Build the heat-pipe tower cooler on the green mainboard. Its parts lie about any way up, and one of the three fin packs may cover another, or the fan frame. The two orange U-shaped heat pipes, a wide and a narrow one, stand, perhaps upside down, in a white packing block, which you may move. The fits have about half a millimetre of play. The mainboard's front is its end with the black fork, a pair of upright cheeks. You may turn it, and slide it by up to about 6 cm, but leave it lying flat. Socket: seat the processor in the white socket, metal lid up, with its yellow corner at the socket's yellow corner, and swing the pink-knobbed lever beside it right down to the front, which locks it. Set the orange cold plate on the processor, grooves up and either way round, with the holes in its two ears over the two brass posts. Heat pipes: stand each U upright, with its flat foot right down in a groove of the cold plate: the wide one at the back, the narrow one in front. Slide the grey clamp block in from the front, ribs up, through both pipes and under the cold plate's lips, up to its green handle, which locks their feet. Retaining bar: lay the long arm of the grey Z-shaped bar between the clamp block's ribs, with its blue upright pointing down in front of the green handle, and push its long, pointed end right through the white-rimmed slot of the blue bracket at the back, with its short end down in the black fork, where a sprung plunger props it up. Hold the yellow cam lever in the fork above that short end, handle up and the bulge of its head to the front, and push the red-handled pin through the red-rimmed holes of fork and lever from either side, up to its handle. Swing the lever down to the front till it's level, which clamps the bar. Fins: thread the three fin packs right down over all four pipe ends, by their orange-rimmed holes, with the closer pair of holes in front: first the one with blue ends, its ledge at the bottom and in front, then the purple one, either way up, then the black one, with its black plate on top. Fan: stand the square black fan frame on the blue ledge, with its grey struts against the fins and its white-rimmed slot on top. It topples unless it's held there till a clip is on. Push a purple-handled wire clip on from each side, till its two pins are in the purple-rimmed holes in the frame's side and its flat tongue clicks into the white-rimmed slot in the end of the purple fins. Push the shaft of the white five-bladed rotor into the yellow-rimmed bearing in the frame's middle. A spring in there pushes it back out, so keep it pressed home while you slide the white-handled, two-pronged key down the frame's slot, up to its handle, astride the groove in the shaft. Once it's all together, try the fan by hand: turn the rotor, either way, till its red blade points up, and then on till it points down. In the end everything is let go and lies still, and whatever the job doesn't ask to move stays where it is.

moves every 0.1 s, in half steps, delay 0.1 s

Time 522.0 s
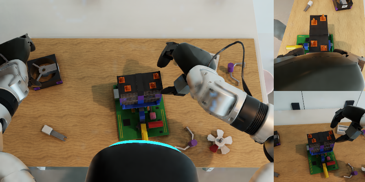C568 R511675333434575492488500599055e561640288 L433696351525596512473495596085e434641289

L493522495
L492522493497498502500
L493520495
L493514495
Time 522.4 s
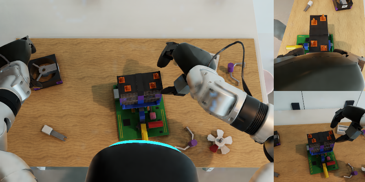C568 R511675333434575492488500599055e561640288 L433699351525596511471496596085e435643290

L492508496
L493506495
L493508495
L495508494
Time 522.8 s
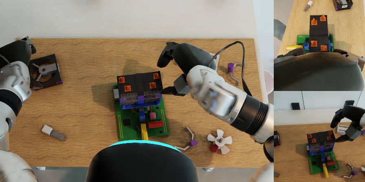C568 R511675333434575492488500599055e561640288 L433699351525596511471496596085e435643290

L495506494
L496506495
L496506495
L495502497
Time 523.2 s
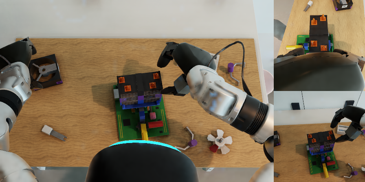C568 R511675333434575492488500599055e561640288 L433700350524596511471497596085e435643290

hold
hold
hold
hold
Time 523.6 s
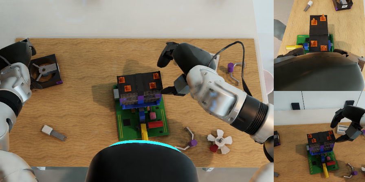C568 R511675333434575492488500599055e561640288 L433700350524597510472497596085e435644290

L500506500
L501512502
L502514503
L505516503
L505516503
L502516503
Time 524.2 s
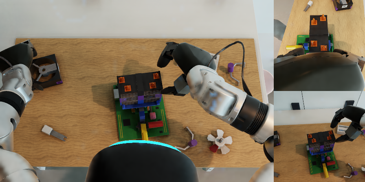C568 R511675333434575492488500599055e561640288 L433702350523597510471497596085e437645290

L504516502
L504516502
L504516502
L504514502
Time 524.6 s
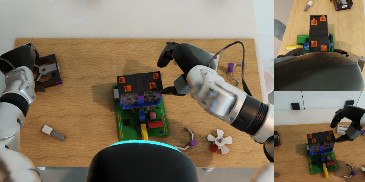C568 R511675333434575492488500599055e561640288 L434706350523597510471497596085e439648291

L502510503
L504510502
L504512502
L504512502
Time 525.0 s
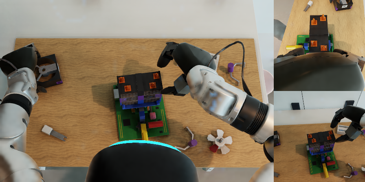C568 R511675333434575492488500599055e561640288 L434708351523597511471496596085e441650291

L501506502499500498460
L500502500499500498460
L504502499499500498460
L504502499499500498460
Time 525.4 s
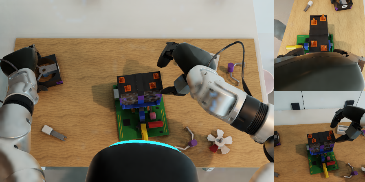C568 R511675333434575492488500599055e561640288 L434708351523597511471496596075e442651292

L504502499499500498460
L504502499499502498460
L504502499
L504502499
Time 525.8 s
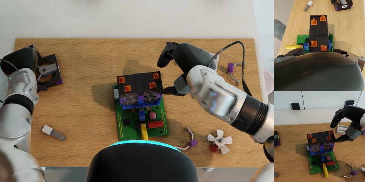C568 R511675333434575492488500599055e561640288 L434708351523597511471496596075e442651292

L504502499
L504502499
L504502499
L504502499
L504502499
hold
L502488499
L500474500
L520450487504508492490
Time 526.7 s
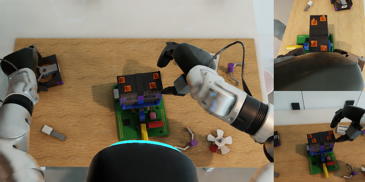C568 R511675333434575492488500599055e561640288 L436708350525597508473499596075e439648290

L526426474507510487490
L550438460510518477490
L575458456512526470490
L559474471511520476490
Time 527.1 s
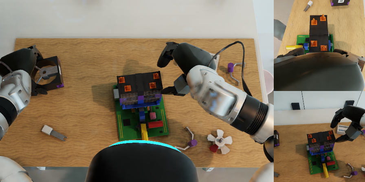C568 R511675333434575492488500599055e561640288 L441699343535593507482499598075e430641285

L552474472513520477490
L551472467514520476490
L540474473514516479490
L546472474514518476490
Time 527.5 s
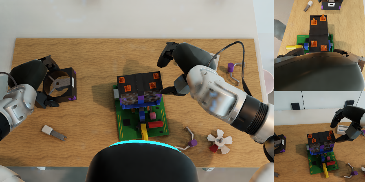C568 R511675333434575492488500599055e561640288 L449698335548588505494498600075e426639280

L549470468514520473490
L538474474512516480490
L543474473514518479490
L548474467514520476490
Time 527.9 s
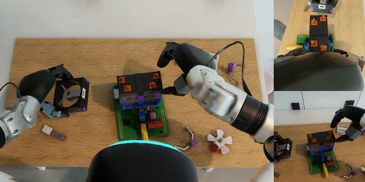C568 R511675333434575492488500599056e561640288 L457695329560580502505494600075e424638277

L538476470512516480490
L539476469513518477490
L545476464513520474490
L538480470512516480490
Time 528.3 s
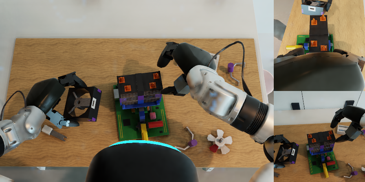C568 R511675333434575492488500599056e561640288 L464693323569572498514489598075e423639275

L542478466512518480490
L550478460511520476490
L542482466509516480490
L544480465510518477490
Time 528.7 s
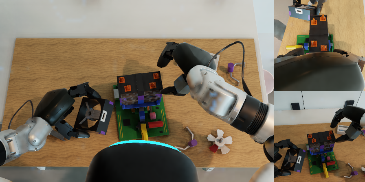C568 R511675333434575492488500599056e561640288 L473691315578562491525482595075e423641274

L549480459510520474490
L541482465508518478490e501522489
L541482465511518478490e503524488
L544478465513518477490
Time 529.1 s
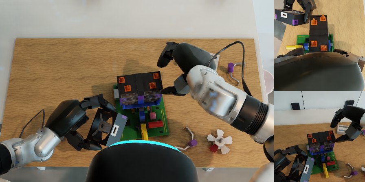C568 R511675333434575492488500599056e561640288 L480690308583553484532477592075e424644273

L542476472513516477490
L530482476511512481490
L527484479508512484490
L525486480506510485490
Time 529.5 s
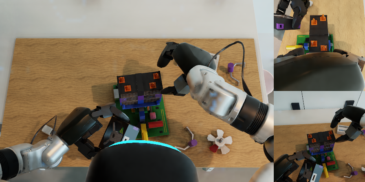C568 R511675333434575492488500599056e561640288 L488688301587543476539468586075e425648273

L520488484506508488490
L516490485504504489490
L513492487504504492490
L508492491502502493490
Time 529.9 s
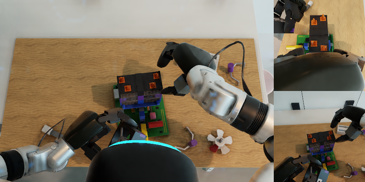C568 R511675333434575492488500599056e561640288 L491687299588539473542464583075e426651273

L509492493502502493490
L508492494504502492490
L509492493504502492490
L507492492502502493490
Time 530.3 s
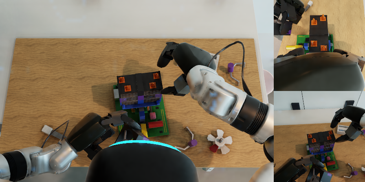C568 R511675333434575492488500599056e561640288 L493686297588537470543461581075e427652273

L505492496
L503494498
L502494499
L500494500
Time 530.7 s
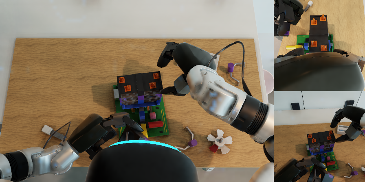C568 R511675333434575492488500599056e561640288 L494686296588536470544461581075e427652273

L500494500
L498494501
L498494501
L498496501
L500496503
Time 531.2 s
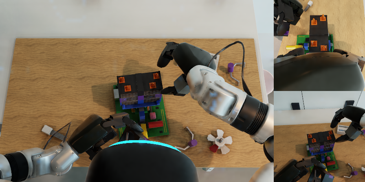C568 R511675333434575492488500599056e561640288 L494686296589535470543461581075e427652273

hold
hold
hold
R506488501
R511476501
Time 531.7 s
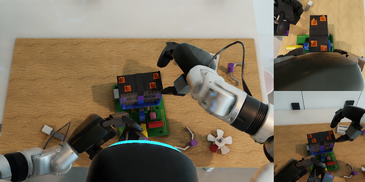C568 R512674333434575492488500599056e562639287 L494686296589535470543460581075e427652273

R510472487507486505500
R504476473513474507500
R497482464519464511508
R487488462519458511508
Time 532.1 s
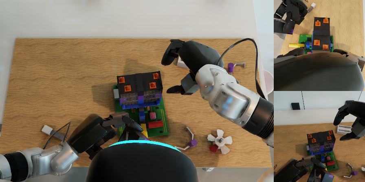C568 R514669330433573490478493597056e567637283 L494686296589535470542460581075e427652273

R487492462519458511507
R487494462520458509506
R489496460520458509505
R489496460519458511505
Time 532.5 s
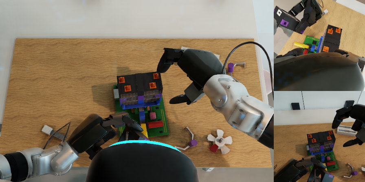C568 R513668324432571482457480588059e572637278 L494686296589535470542460581075e427652273

R489496460519460511505
R491498463519462511505
R493498462519462511500
R494498464519462511500
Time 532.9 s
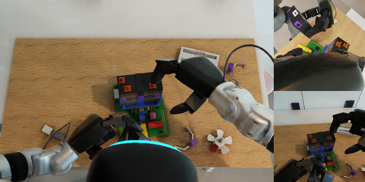C568 R511667317432569475439467572059e574638274 L494686296589535470542460581075e427652273

R493498462519460511500
R496500463517462509500
R496502460517462509500
R493502459517462509500
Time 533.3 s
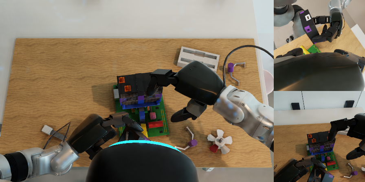C568 R510666311435569468427455552060e574639273 L494686296589535470542460581075e427652273

R490504459516462510500
R490504459516462510500
R487510462513468510500
R487514464509476508500e492528499
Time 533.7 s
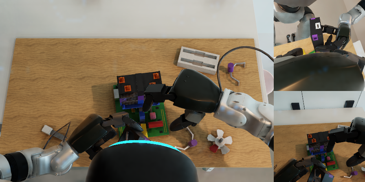C568 R508667305440570462420447528060e573642273 L494686296589535470543460581075e427652273

R486516470505482506500e493526498
R488510479505488506500
R490506485504492505500
R492508486
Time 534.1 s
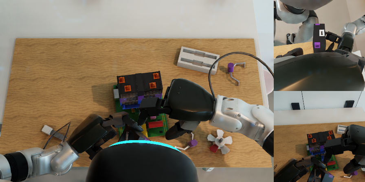C568 R506669301442570459419444518060e572645273 L494686296589535470543460581075e427652273

R490510487
R488510489
R488510489
R491508489
